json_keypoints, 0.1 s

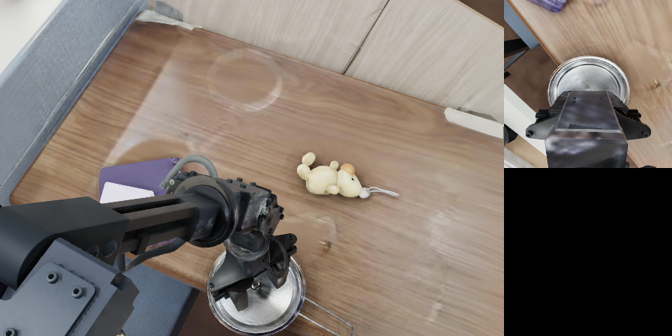R 178 -44 36, -6 -10 -99, 83 -55 0, 39. Camera -4 -120 617, 46 21 -86, 41 -91 0
{"arm": {"points": [185.6, -31.8, 155.2, 153.4, -27.4, 36.0, 202.7, -59.9, 36.1]}}

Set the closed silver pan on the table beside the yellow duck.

{"arm": {"points": [184.5, -33.7, 175.1, 151.1, -30.3, 56.1, 201.1, -63.3, 56.2]}}
